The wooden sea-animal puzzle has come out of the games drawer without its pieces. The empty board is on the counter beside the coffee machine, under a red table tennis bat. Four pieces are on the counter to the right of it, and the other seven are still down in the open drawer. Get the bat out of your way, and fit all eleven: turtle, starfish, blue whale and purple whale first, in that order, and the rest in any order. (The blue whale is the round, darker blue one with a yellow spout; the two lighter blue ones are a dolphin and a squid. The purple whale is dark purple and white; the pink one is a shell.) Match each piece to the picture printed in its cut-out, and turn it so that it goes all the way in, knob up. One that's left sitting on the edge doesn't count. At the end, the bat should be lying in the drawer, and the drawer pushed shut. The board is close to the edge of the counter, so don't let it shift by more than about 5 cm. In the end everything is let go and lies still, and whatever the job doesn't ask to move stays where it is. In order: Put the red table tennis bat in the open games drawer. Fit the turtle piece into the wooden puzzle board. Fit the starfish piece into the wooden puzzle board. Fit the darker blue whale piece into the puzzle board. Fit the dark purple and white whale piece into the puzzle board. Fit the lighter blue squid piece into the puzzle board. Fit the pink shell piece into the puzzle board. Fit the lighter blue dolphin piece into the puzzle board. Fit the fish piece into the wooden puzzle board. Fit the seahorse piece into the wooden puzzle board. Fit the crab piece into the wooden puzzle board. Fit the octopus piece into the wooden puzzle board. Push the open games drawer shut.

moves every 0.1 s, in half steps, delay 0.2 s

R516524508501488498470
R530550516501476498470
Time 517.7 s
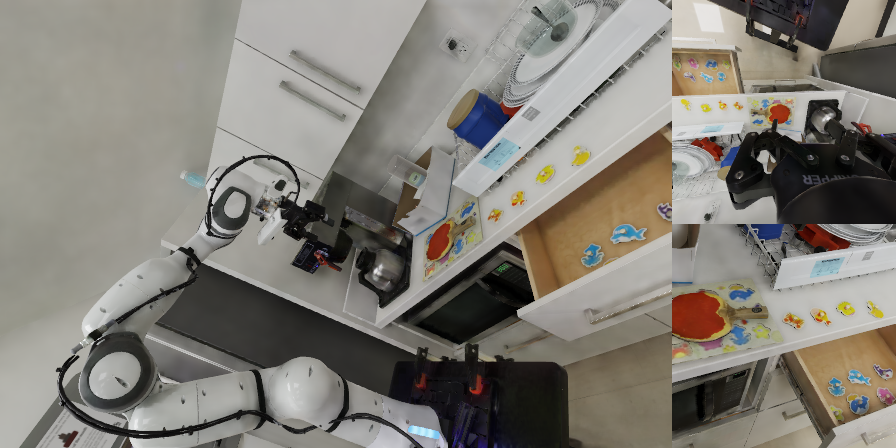C509 R422536474492598518412484544087e355467367

R532550517501476496473
R539566521501470496484
R541572526501466496494
R539570526503464497500
R543576527503462497500
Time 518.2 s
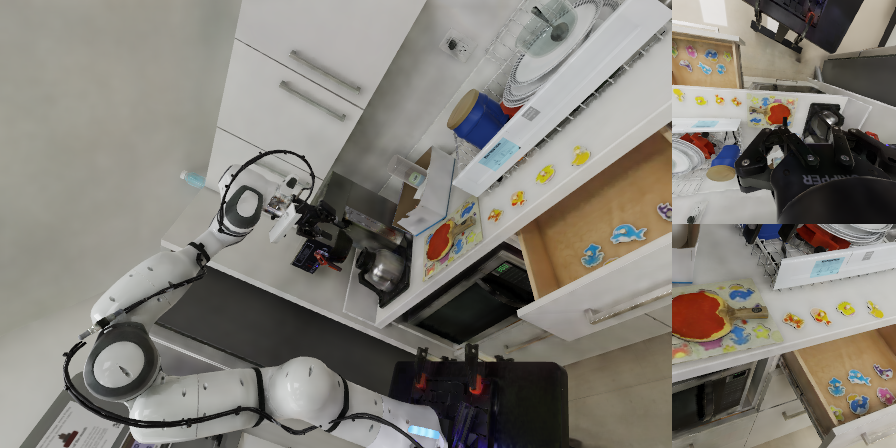C509 R426545476491598517406485532057e358466371

R546580530504460495500
R542574529504464495500
R542576531503462497500
R541578533505460498500
R539570532505464498500
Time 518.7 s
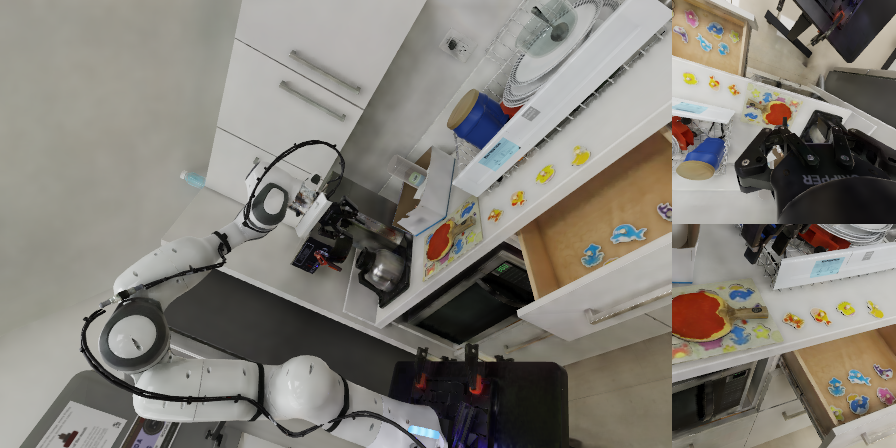C509 R434560479490598516401488510057e366464380

R542572535507464498500
R546572537507462498500
R545566539507464498500
R549570540505462498500
R553572542505462498500
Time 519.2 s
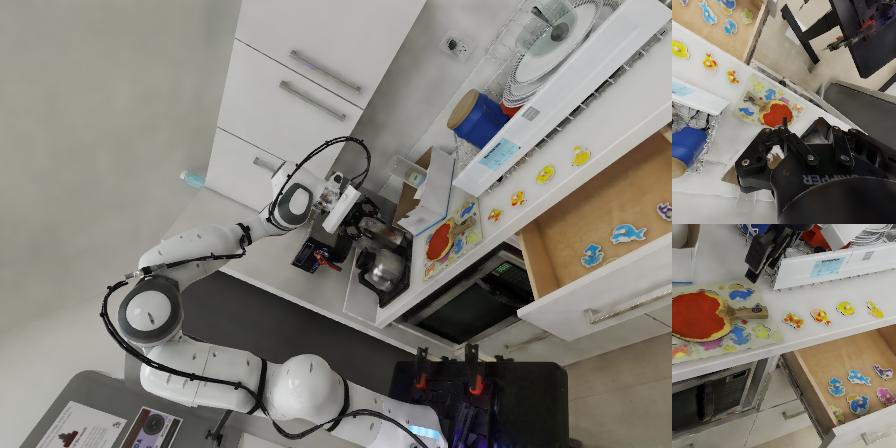C509 R440574482488598515401489488057e374465390

R549568540505464498500
R553572542507462498500
R555576542508462497500
R551570541508464497500
R553574540506464496500
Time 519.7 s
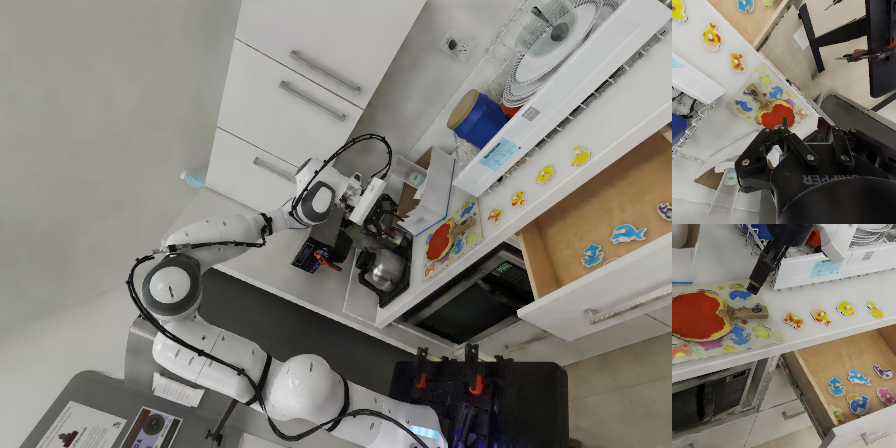C509 R447588486485598514407491465057e382468403

R558576539508462497500
R557570537507464498500
R559574537507464498500
R560578540508462497500
R555572540508466497500
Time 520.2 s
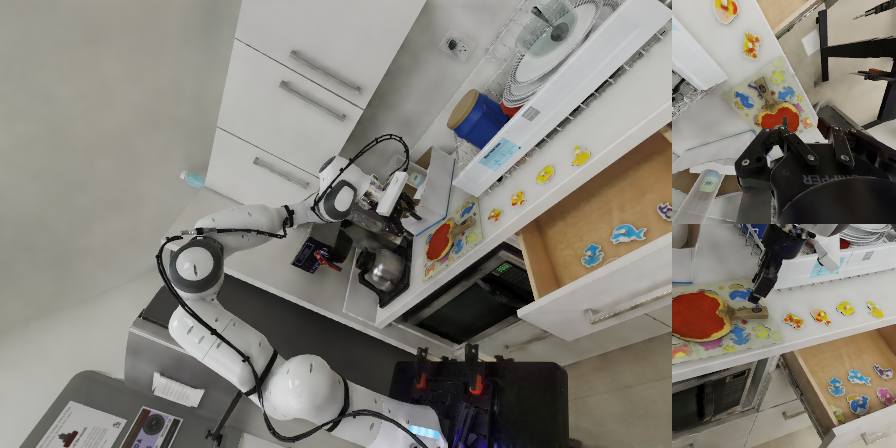C509 R454601489484598513416493445057e389474415

R553574542510466497500
R551570541509468499500
R550562538509470499500
R544552536509474499500
R538544534509478499500
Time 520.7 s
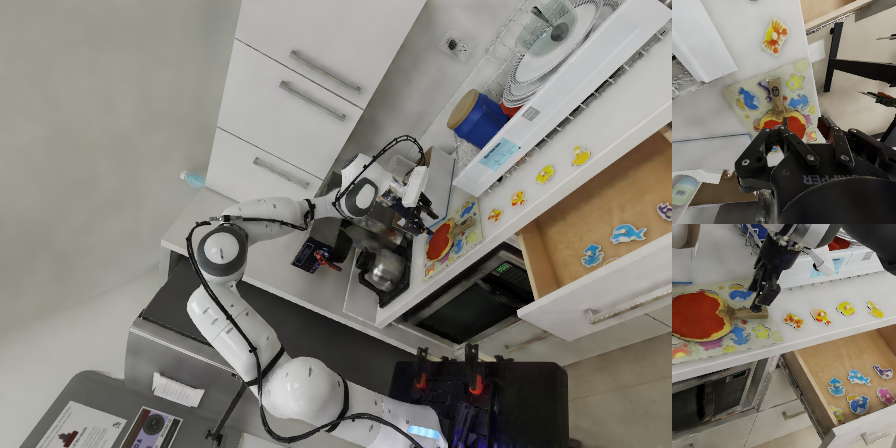C509 R461615493482598511430496429057e397482424

R534536530509482499500
R528528528507486498500
R525522524507488498500
R521518523507490498500
R521516523506490500500
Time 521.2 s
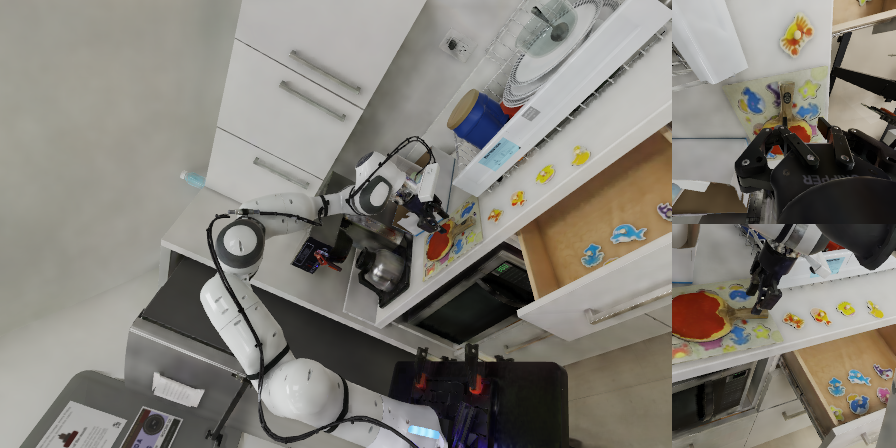C509 R465622495482598511438497422057e403487428

R520516520506490500500
R520516520506492500500
R517512517506494500500
R515506516506496500500
R513502516506496500500
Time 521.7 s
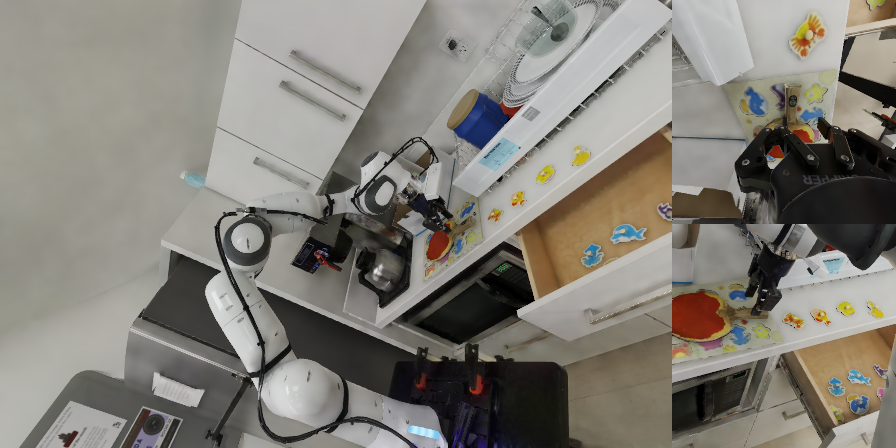C509 R466625497481598511441498419057e405490430

R513498516506498500500
R511498515
R511498515
R508498512
R507500509
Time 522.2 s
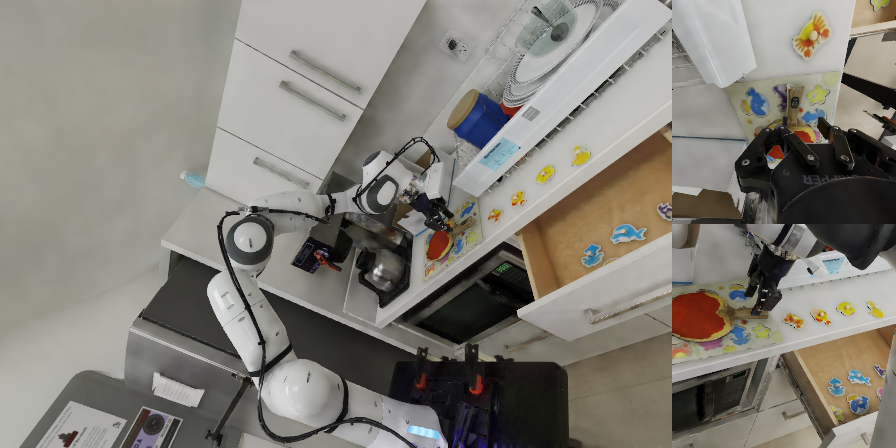C509 R467625497481598512442499418057e406491430

R502500505
hold
hold
hold
hold
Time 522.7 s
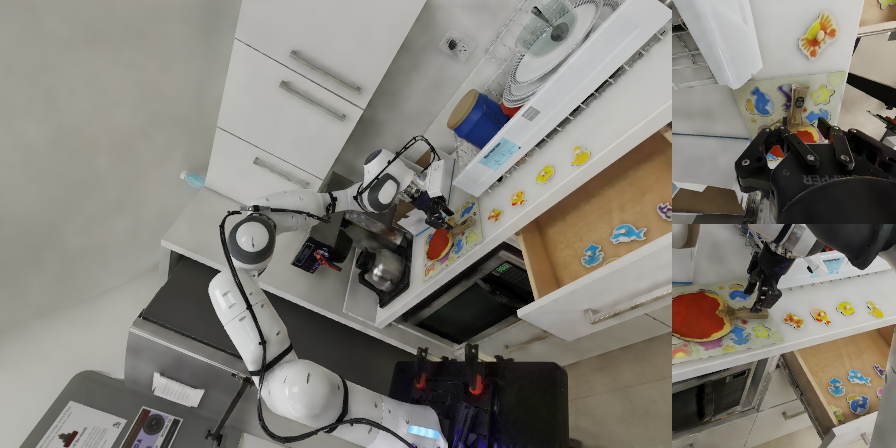C509 R468626499481597513442500418057e407492430

hold
R503518499
R506532500
R508536501
R508540501
R507536503
R506530502
R505524504
R505516504
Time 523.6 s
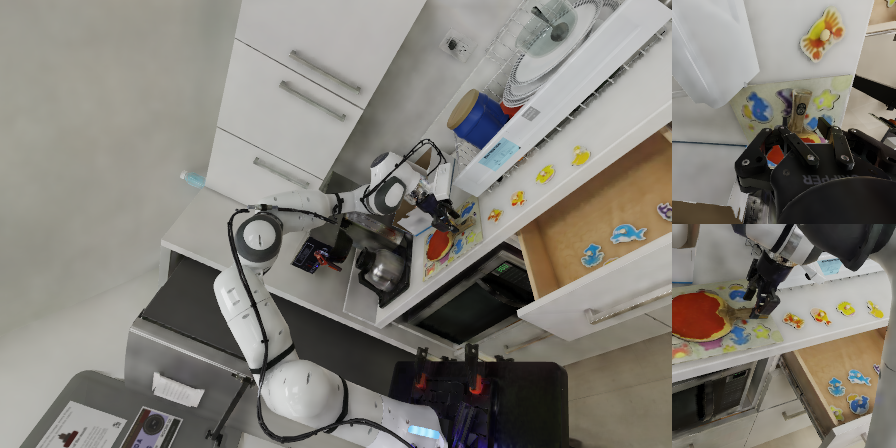C509 R469632498481597513442499418057e408495432

R503514503
R503516503
R504518501
R504516501
R504512501
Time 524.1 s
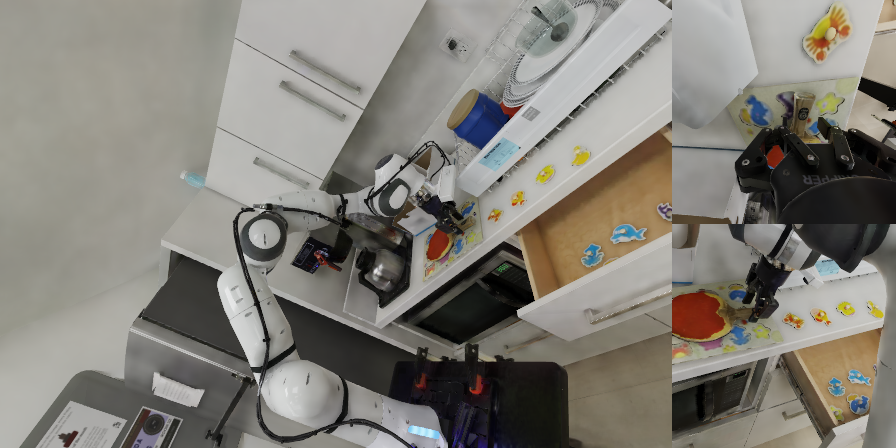C509 R469635499481597513442499418057e409497433

R503506503
R503502503
hold
hold
hold
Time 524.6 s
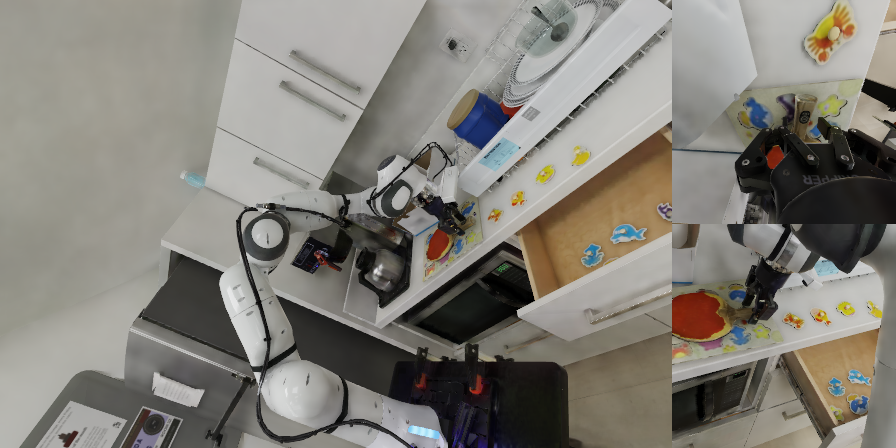C509 R469636499481597513442500418057e410498433

R500502500498500499460
R500500500498500499460
R500500500498500499460
R498500499498500499460
R499500497498500499464
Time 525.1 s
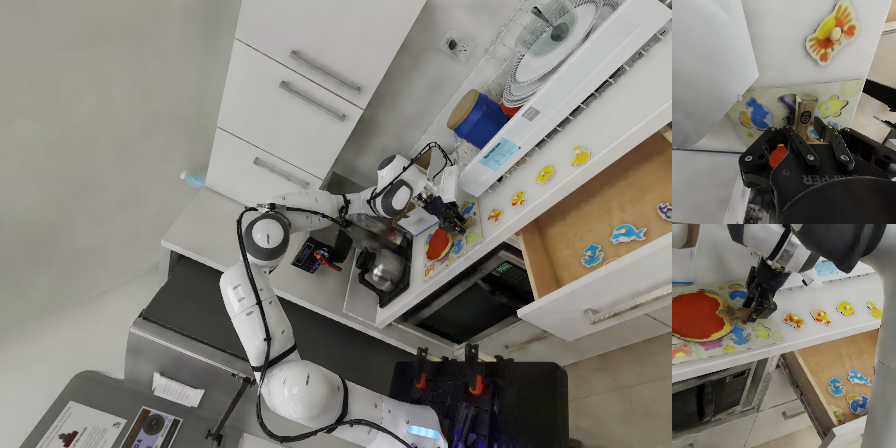C509 R469637499481597513442500418036e410498433

R499500497498500499464
R499472497501500503464
R498446499
R509416478506500511490
R516390453512500520490
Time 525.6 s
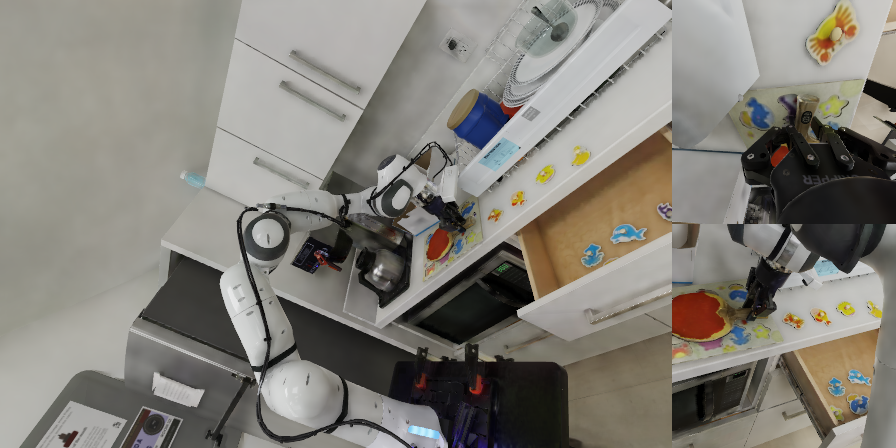C509 R470636499481597513442500418036e411497432

R529404423510504519490
R535428408510506514490
R532458405507508509490
R511478427506506507490
R504486427504504506490
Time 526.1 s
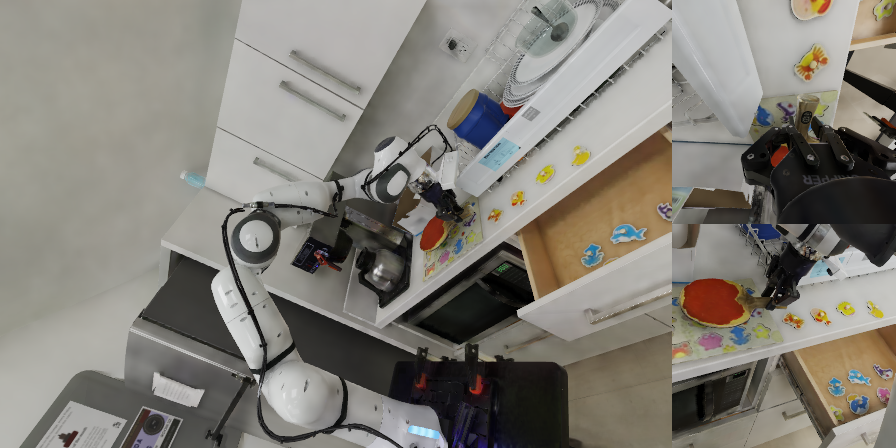C509 R479625489476595518440500420036e412493425

R505486425502504505490
R516482414502506505490
R511480427503504503490
R513478421503506503490
R514478420505506504490
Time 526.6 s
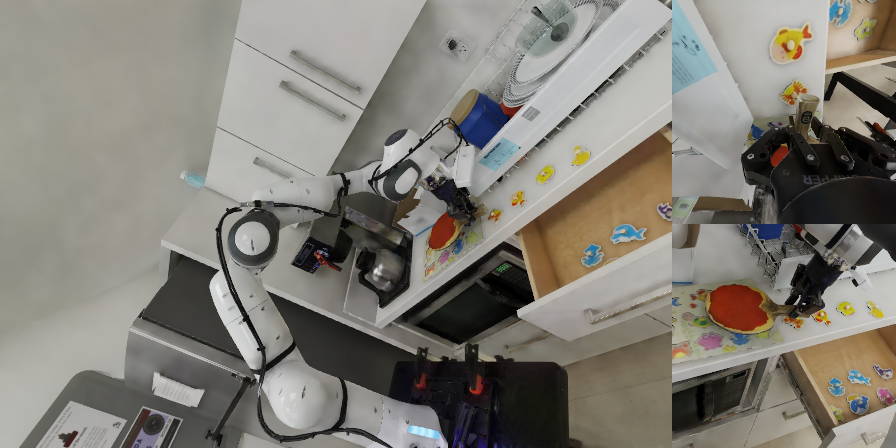C509 R485626475476595519437500422036e415492420

R516478414504506506490
R508478428504504506490
R511478425504504506490
R514480424505504504490
R519480417505506504490
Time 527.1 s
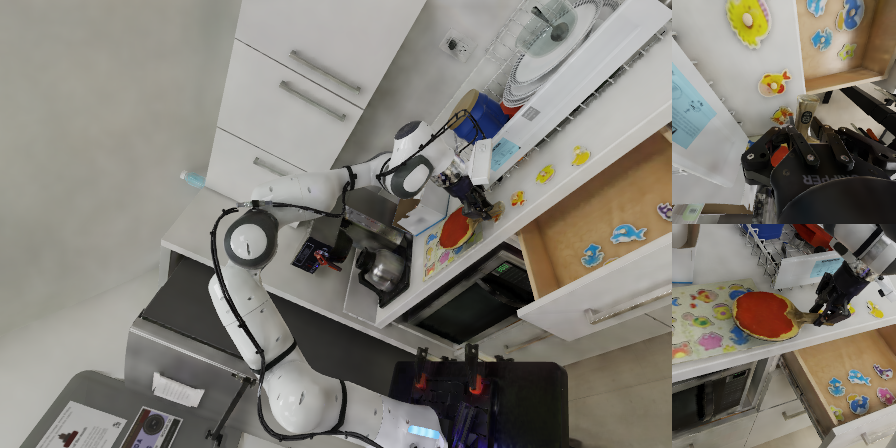C509 R492627462477595520434500425036e418492416

R511480431505504504490
R512482430504506506490
R514484428504506506490
R522484421503506503490
R518484436505504504490
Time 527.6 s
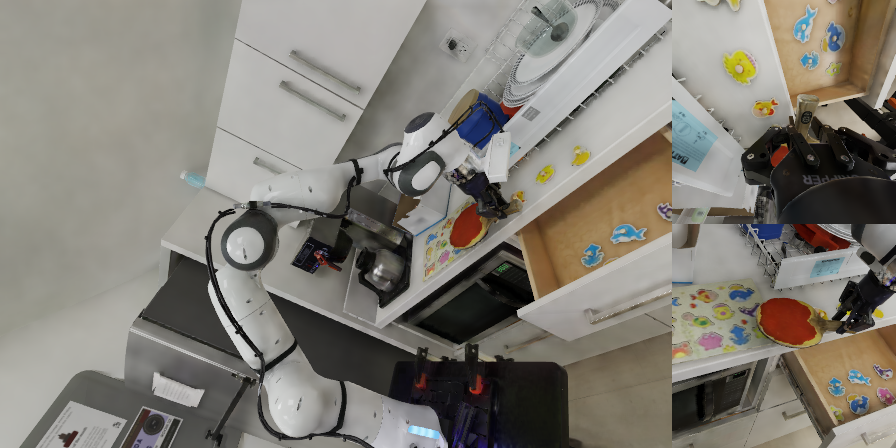C509 R498627448478595521431500427036e420492411

R521486433505504504490
R526488433504504506490
R533490425505506504490
R528492438505504504490
R531494435505504504490
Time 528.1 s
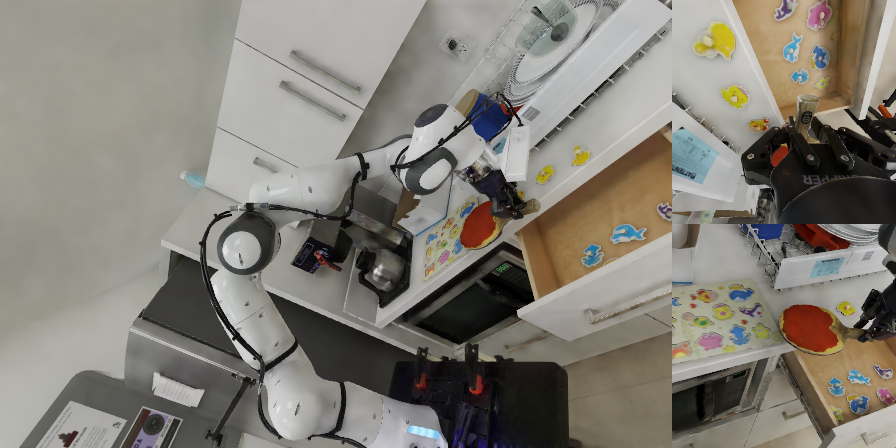C509 R503627434479595522429500430036e423492407

R532496433504506506490
R537496426502506505490
R532496439503504503490
R532504437505504504490
R533514436505504504490
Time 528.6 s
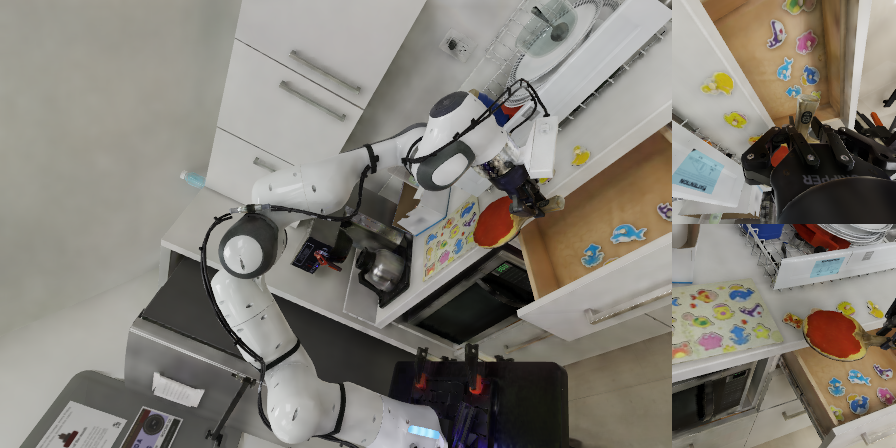C509 R510628421480595522426500433036e426495402

R536522428505506504490
R530518443505506504490
R524536454505504504490
R522552465505502504490
R520568471505500504490
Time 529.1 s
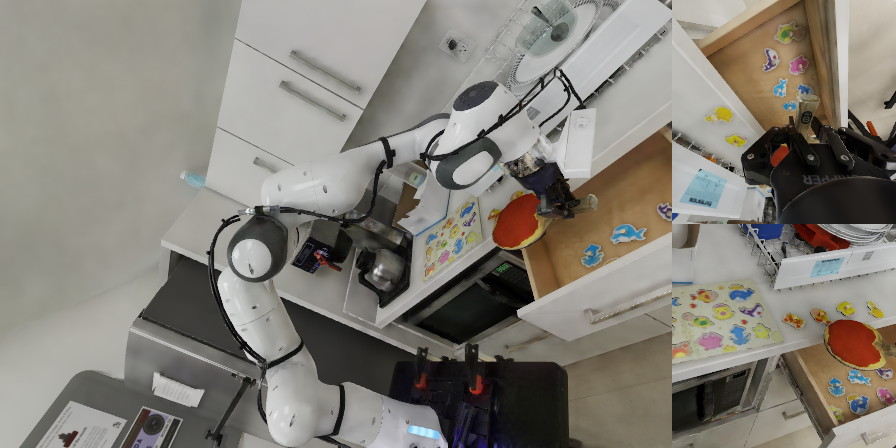C509 R516632408481595523423500436036e431501398

R517558479
R515566489
R514572497
R514582503e532560478
R511568504e526550476
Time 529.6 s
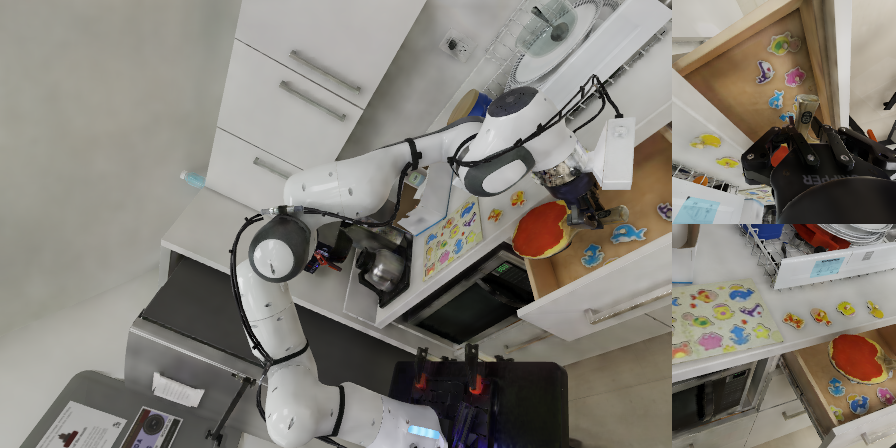C509 R517645404479595523423498436036e437509397

R512572502504510500490
R513574499503520499490
R513564499500522500490
R518558513502536501490
R524548526502546501490
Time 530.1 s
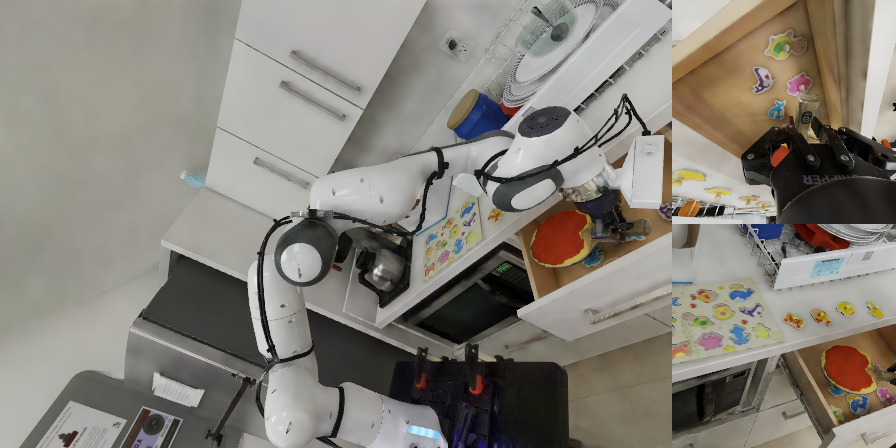C509 R517660404480595525420500440036e441519395

R532534540504552501490
R535524548504556501490
R539512555504558501490
R541504561504558501490
R542498563504558501490
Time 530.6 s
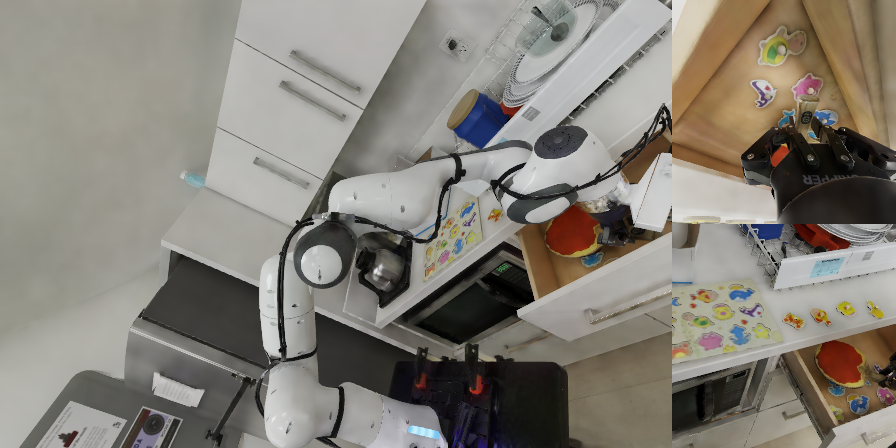C509 R521669410488594531406500465036e443525396

R543496566504558501490
R543494566504556501490
R545496567504556500490
R546498571511554500490
R545502568515548499490
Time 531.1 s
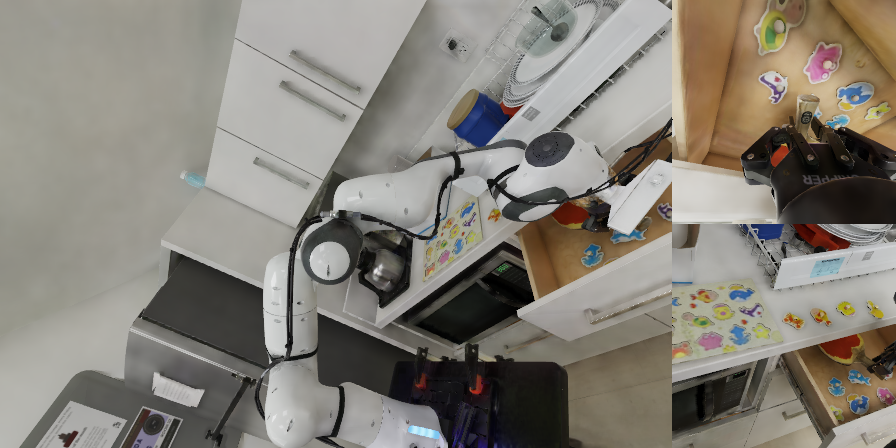C509 R527669422499593535400500498036e443528400

R536502550513536499490
R528516534516522498490
R523524524518514498490e511538470
R520528520520508497490
R520526514519506496490
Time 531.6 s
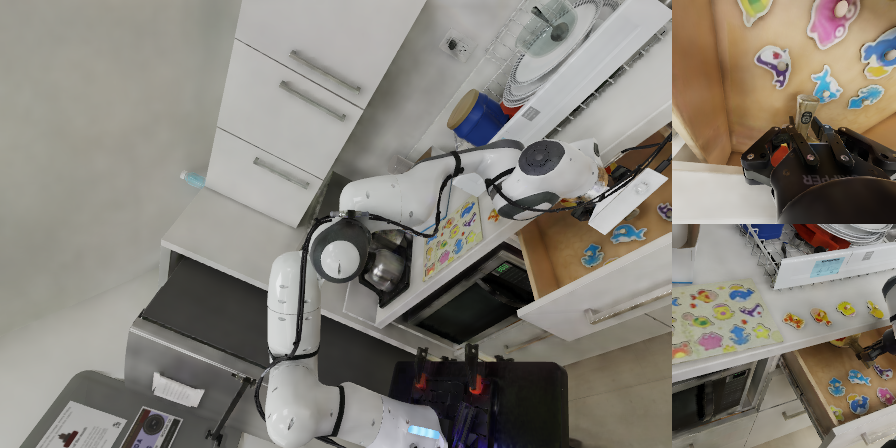C509 R531671432507590542401500517036e443532401

R521520508515504495490
R520514510511502494490
R518510513508500495490
R516510515506500496490
R514512514506500496490
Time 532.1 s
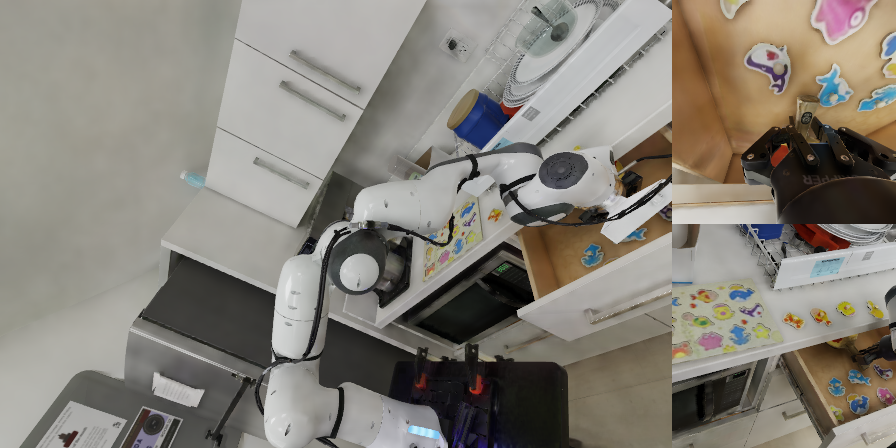C509 R532676433508587548402498519036e445537397

R513514511504500495490
R512510509
R512504509
R510500506
R510498506
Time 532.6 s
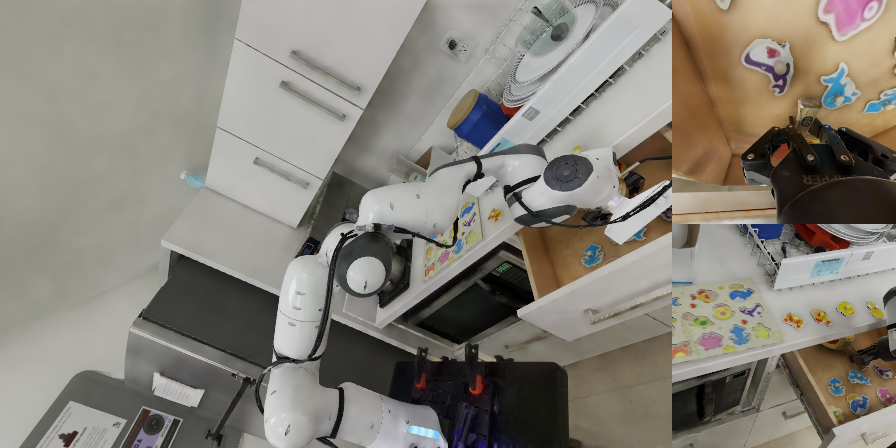C509 R532679434509587549402499519036e445540397

R510496506
R510496506
R509496504
R506496500
R503496499
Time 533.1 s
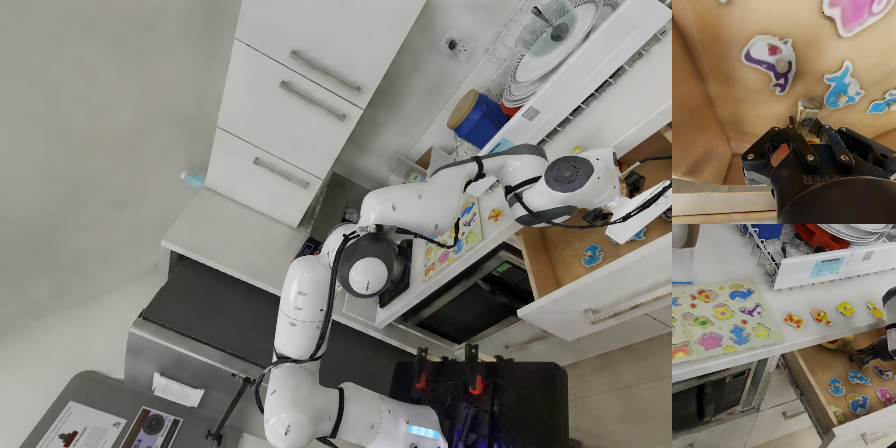C509 R533679435510586550402500519036e445541397

hold
hold
hold
R497498501499500502517
R498498499499500502517
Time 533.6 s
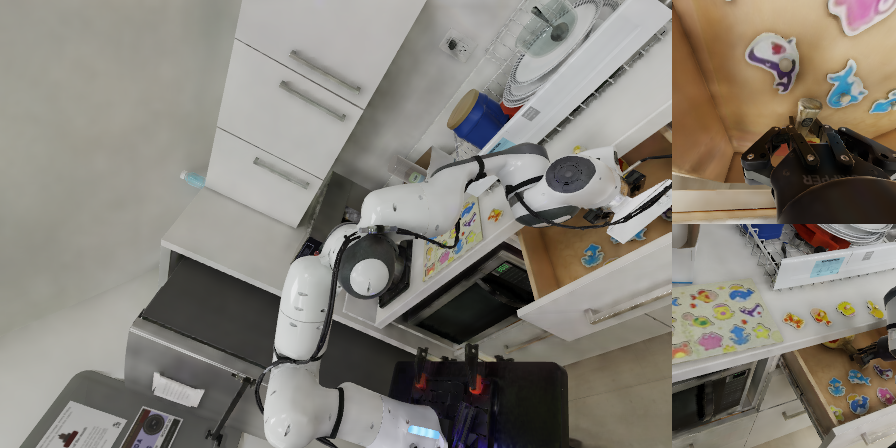C509 R534679435510586550402500519036e445541396

R498500499499500502517
R498500499499500502511
R496500500
R496502500
R496502500
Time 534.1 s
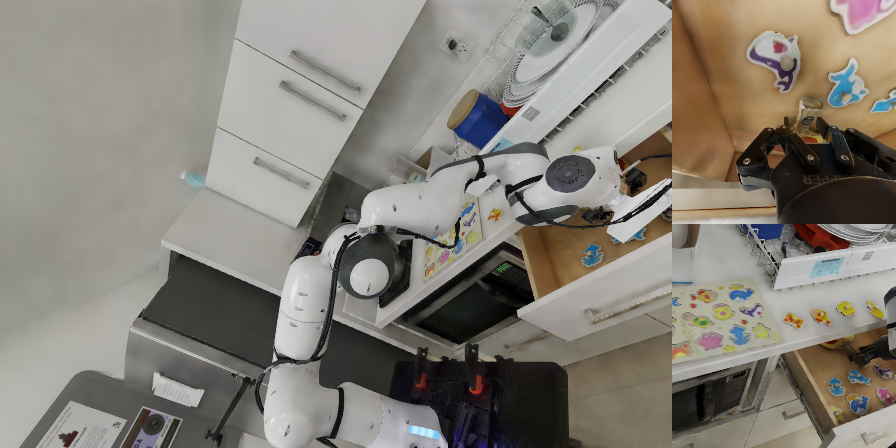C509 R534678435511586550402501519053e445541396

R496502500
R496502500
R496502500
R496502500
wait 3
R493484480493500502500
R488466463486500503500
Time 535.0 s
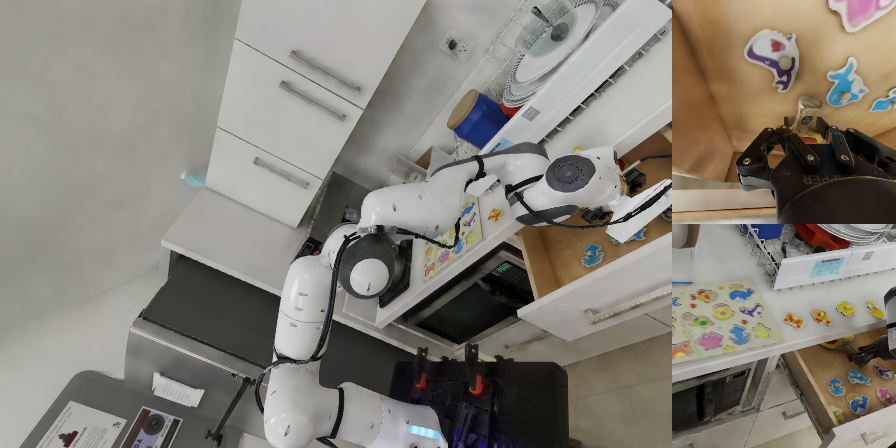C509 R534678435510586551402500520053e445540397

R482444446479500505500
R473426436474498507500
R472434451479498505500
R471452470486498503500
R472472485492498503500
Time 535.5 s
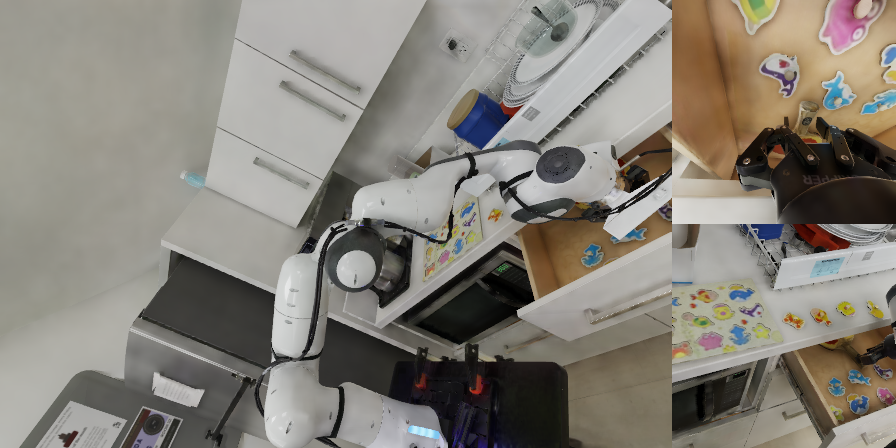C509 R534672428509591541402501520053e444535399

R474488490495498502500
R478494490
R484494492
R490490494
R497490497
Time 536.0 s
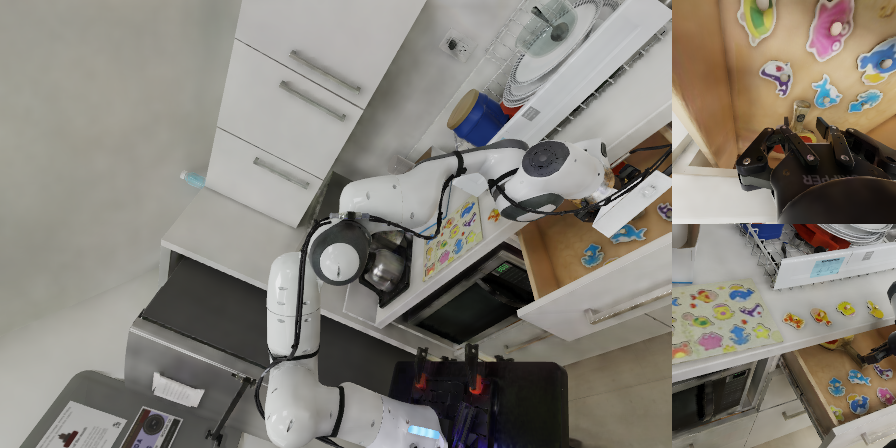C509 R531670426507592539402500519053e443530400

R501492498
hold
hold
R501504503
R501504503
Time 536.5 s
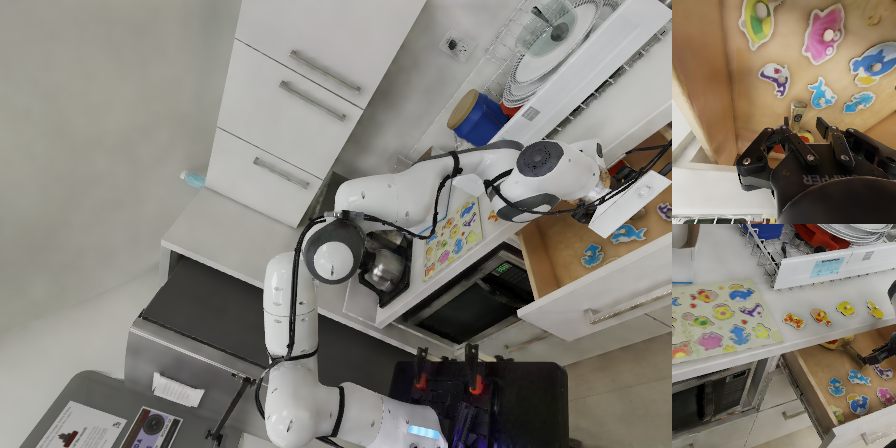C509 R531668425508592538402500519053e443527400

R503504503
R504504501
R504504501
R504504501
R504504500
R504504500
R509502478491492496479
R513502454479484494479
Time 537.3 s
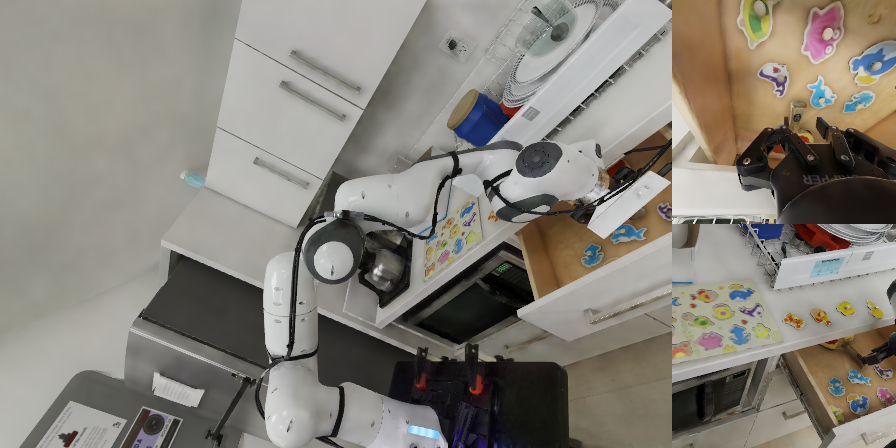C509 R530669426508592538402500519053e443527400

R516500435468476490482
R518500430461472489492
R518498432457470490500
R516498431456468492500
R512500434456468492500
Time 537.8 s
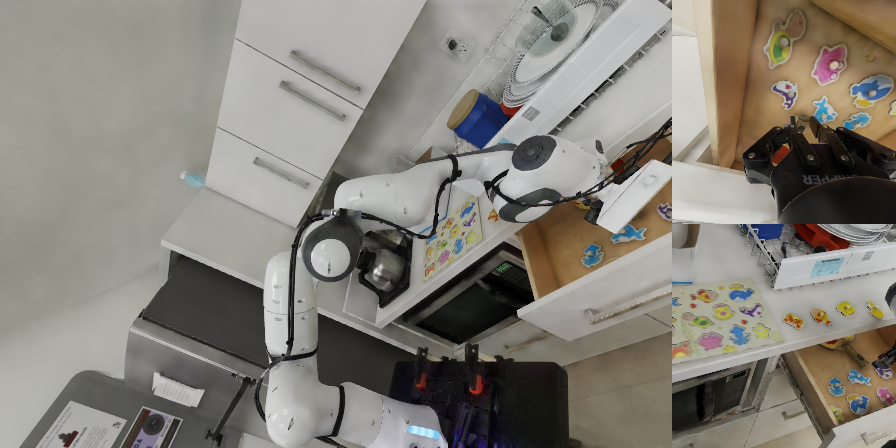C509 R533668415508597523400507505031e442527403

R510504435455468494500
R510506429455468496500
R511508425456468498500
R511506442467476498500
R514506446468478499500
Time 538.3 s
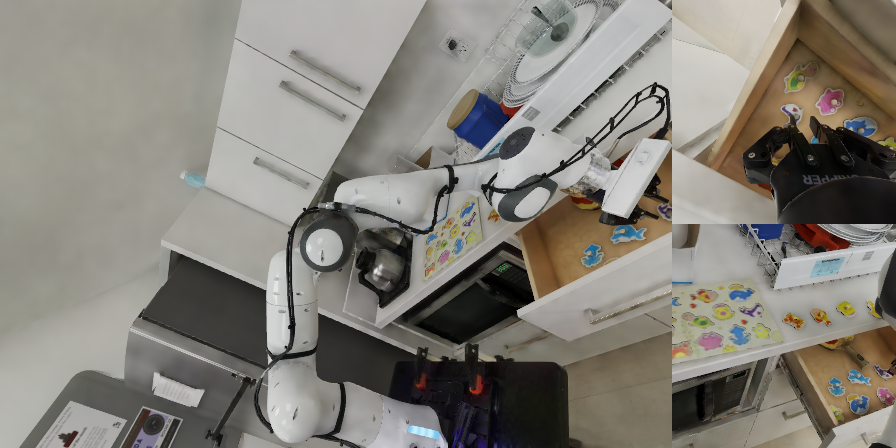C509 R535668404510600499402509482031e440529410

R515506450470480499500
R516506453472480500500
R517506468478486500500
R516508474481488499500
R517508477483490500500
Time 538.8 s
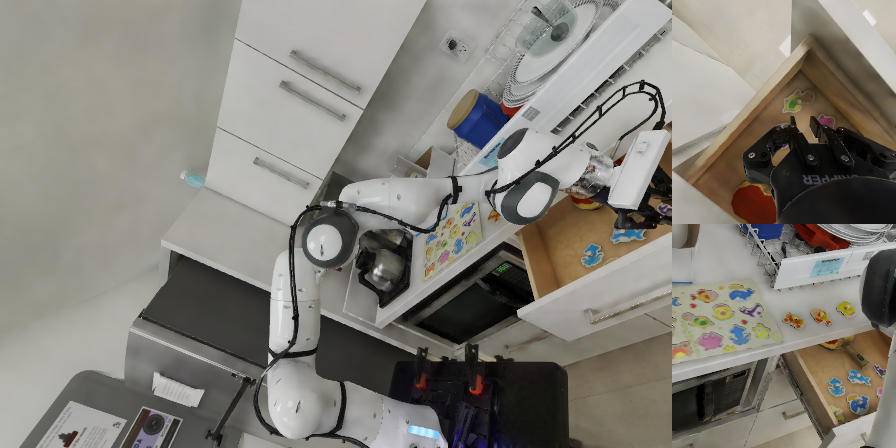C509 R536669395510598484405505469031e439532415

R516506476485490501500
R516506476485490501500
R516506476485490501500
R516506476485490501500
R515506482487492501500
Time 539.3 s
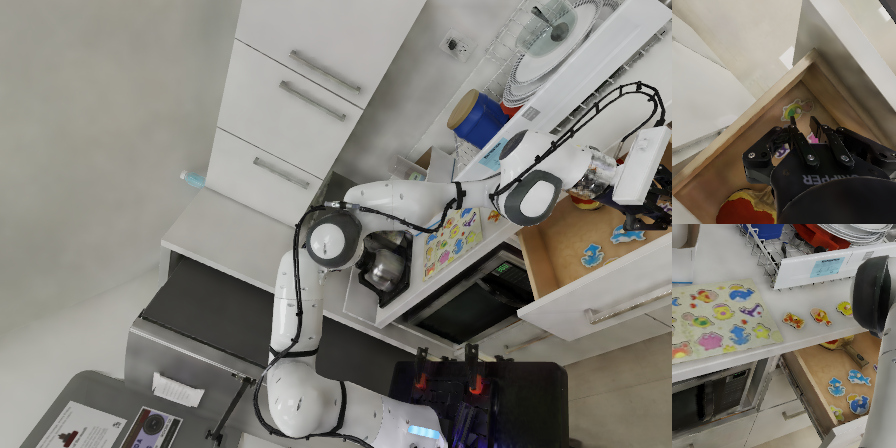C509 R537670391511597477407502463031e439534417

R513504488491496501500
R511502494494498500500
R510500495
R510500495
R510500497
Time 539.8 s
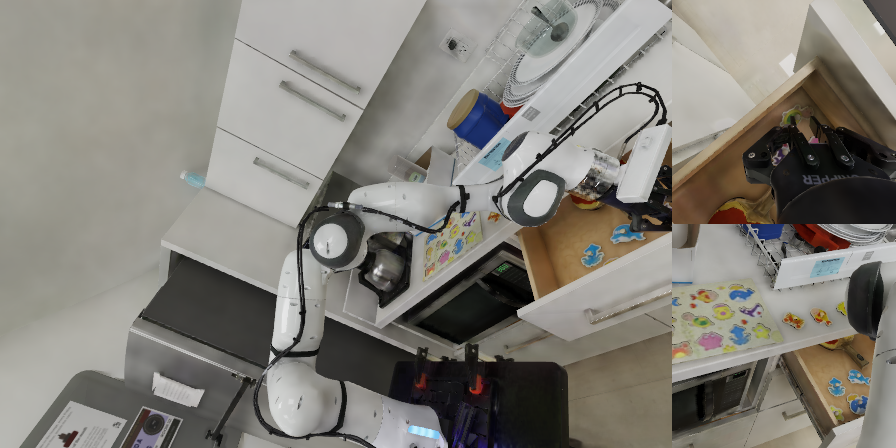C509 R537670389512596473408500460031e439536417

R507500498
hold
hold
hold
hold
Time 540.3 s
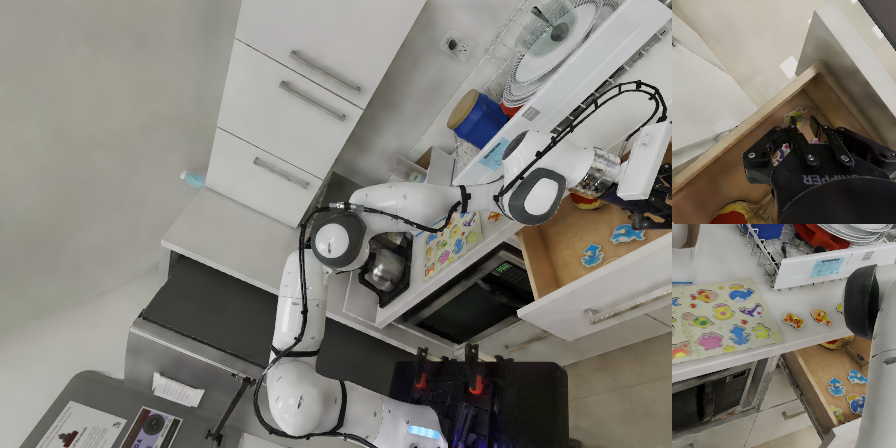C509 R539670389513595471408500460031e439538418

hold
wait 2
R498466499
R498434499
R497394501
R490366505
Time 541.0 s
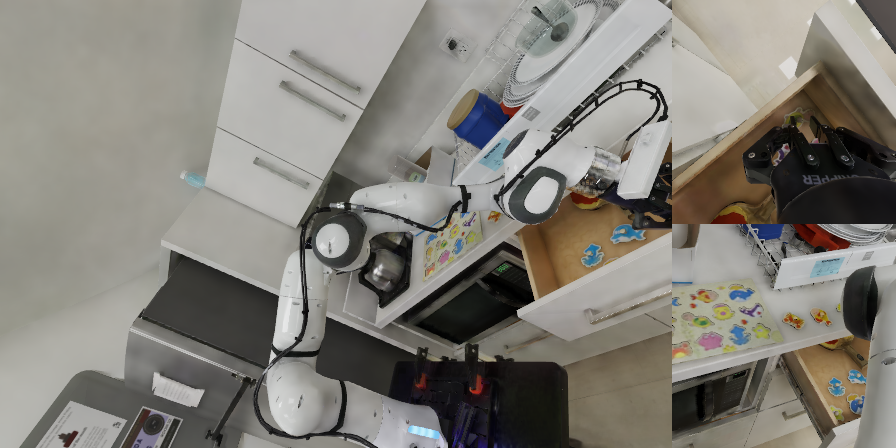C509 R540669388513595471408500460031e438536419

R480364507
R470376506504498506500
R464416504503496508500
R463454501502494507500
R466480500502494505500
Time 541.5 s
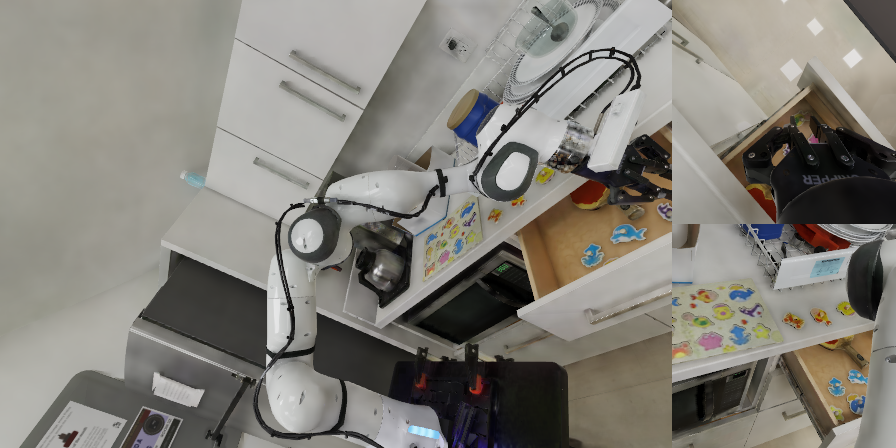C509 R543648389513595471407501462031e436526420

R469494497500494504500
R473496498500494504500
R478492500501494503500
R483490500501494503500
R489490502
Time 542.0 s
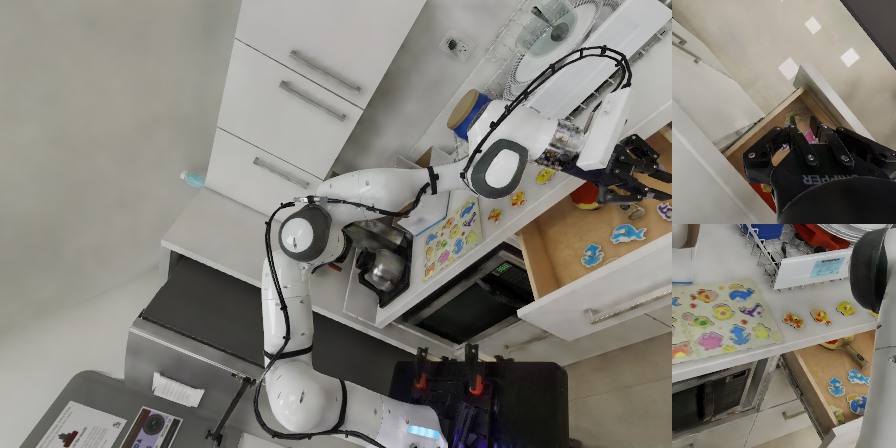C509 R540647388511595471408499462031e434521420

R495494502
hold
hold
R504504501
R504504500
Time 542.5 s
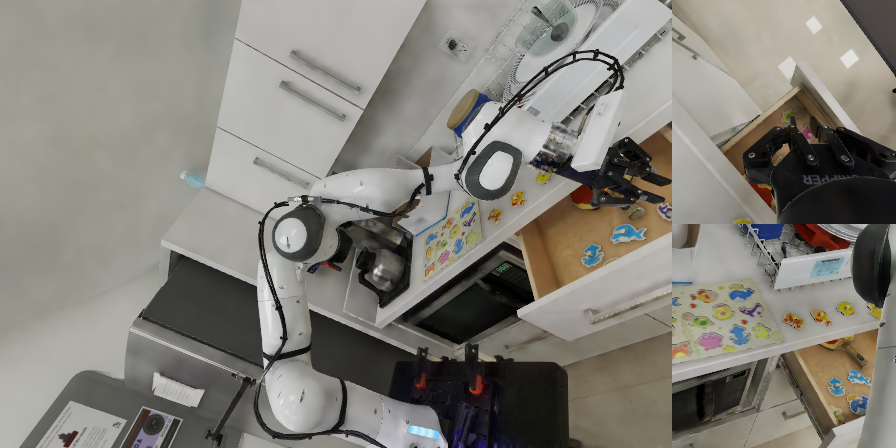C509 R538645389511595472408499460031e433519420

R505504498
R505502498
R505502498
R505502498
R505502498
R505502498
R505502498
R504502500
R504502501
R504502501
R504502501
R504502501
R503502499
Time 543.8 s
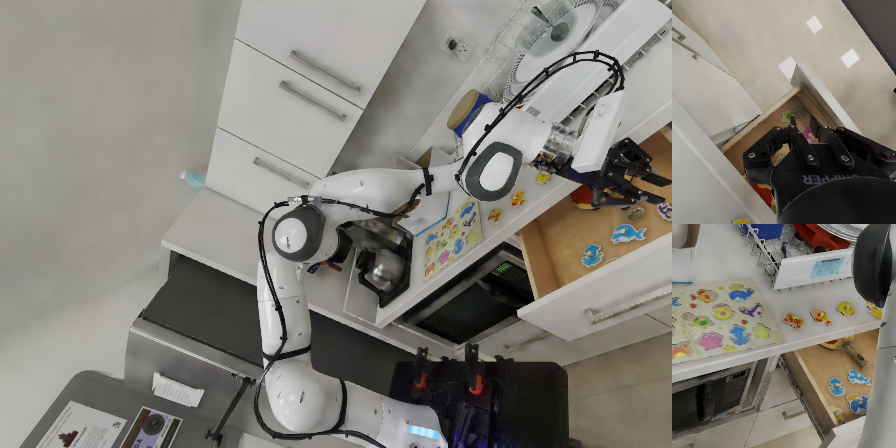C509 R538645389511595472408499460031e434519420

R503504499
R501504498
hold
hold
hold
hold
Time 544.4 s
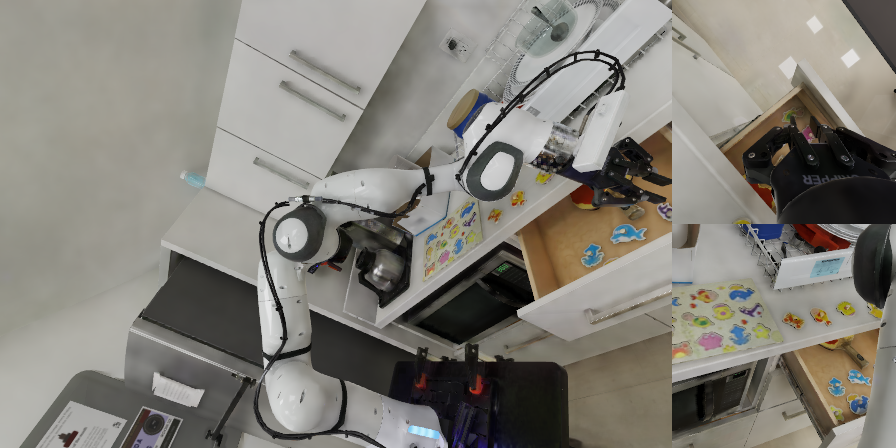C509 R538645389512595472409499460031e434519420

R500462500
R500426500
R497404497
R489390496
R478444500
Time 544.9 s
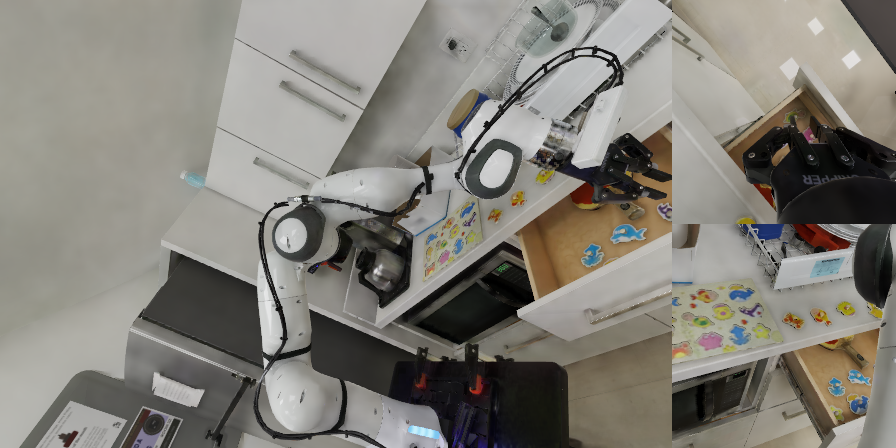C509 R541641388514595471409501459031e433518419

R470506501
R463560501
R466592500
R479604498
R490606498
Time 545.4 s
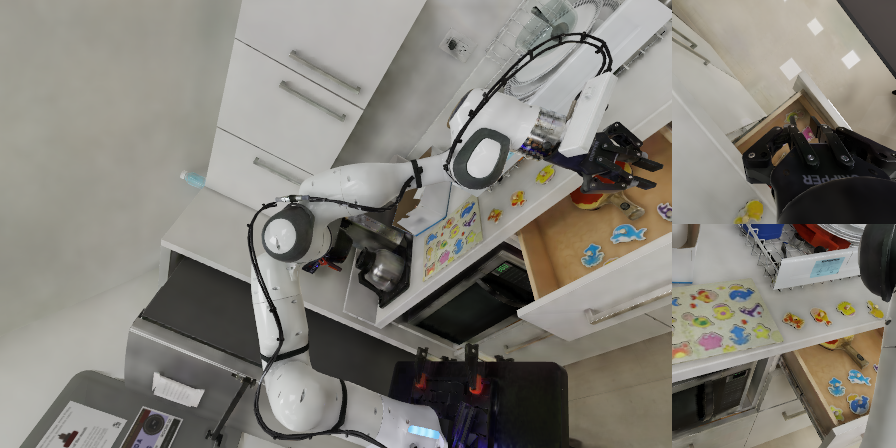C509 R540639388512595471409499459031e433516419

R498602499
R506594502503506497500
R509582505504506495500
R510568506504506495500e518552487
R510546506504504495500e512536490
